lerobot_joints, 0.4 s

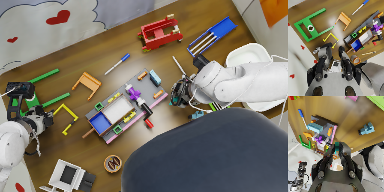R joints -13 -24 -2 -131 124 44 -53, 306 -157 148, 21 22 -95, -82 -49 -29, 12. L joints 22 -17 -15 -116 2 15 -50, 418 244 201, 37 -30 -88, -41 -90 14, 19. Camera 179 25 1030, 20 -9 -98, -42 -91 0
{"right_j1.pos": -13.5, "right_j2.pos": -24.5, "right_j3.pos": -1.5, "right_j4.pos": -131.0, "right_j5.pos": 123.8, "right_j6.pos": 44.3, "right_j7.pos": -53.3, "right_grip.pos": 10, "left_j1.pos": 21.7, "left_j2.pos": -17.2, "left_j3.pos": -15.4, "left_j4.pos": -115.6, "left_j5.pos": 1.5, "left_j6.pos": 14.9, "left_j7.pos": -49.8, "left_grip.pos": 16}

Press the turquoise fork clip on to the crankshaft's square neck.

{"right_j1.pos": -13.0, "right_j2.pos": -24.9, "right_j3.pos": -2.7, "right_j4.pos": -125.8, "right_j5.pos": 96.7, "right_j6.pos": 49.4, "right_j7.pos": -22.1, "right_grip.pos": 0, "left_j1.pos": 21.7, "left_j2.pos": -17.2, "left_j3.pos": -15.4, "left_j4.pos": -115.6, "left_j5.pos": 1.5, "left_j6.pos": 14.9, "left_j7.pos": -49.8, "left_grip.pos": 15}
